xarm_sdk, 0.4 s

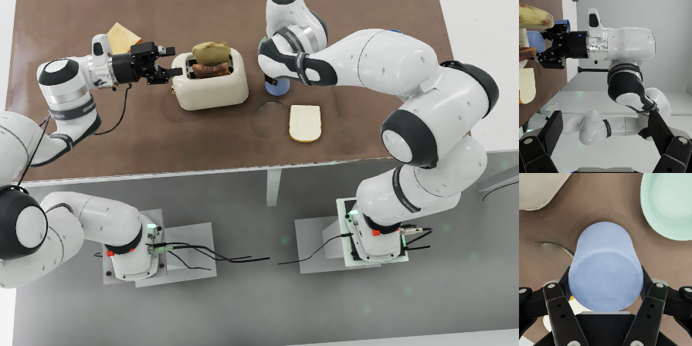R 442 -124 88, -3 0 -100, 76 -65 -2, 69. L 376 154 302, 8 -100 -1, 1 -1 100, 88. Camera -178 -26 1145, 27 -1 -96, -7 -100 -1
right.set_servo_cartesian([441.9, -123.6, 87.9, -178.6, 0.9, 49.5])
right.set_gripper_position(668)
left.set_servo_cartesian([376.2, 154.2, 301.8, 90.5, 0.8, 4.4])
left.set_gripper_position(850)

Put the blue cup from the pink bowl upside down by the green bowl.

right.set_servo_cartesian([442.9, -112.1, 72.5, -179.5, -0.4, 49.2])
right.set_gripper_position(278)
left.set_servo_cartesian([376.2, 154.2, 301.8, 90.5, 0.6, 4.4])
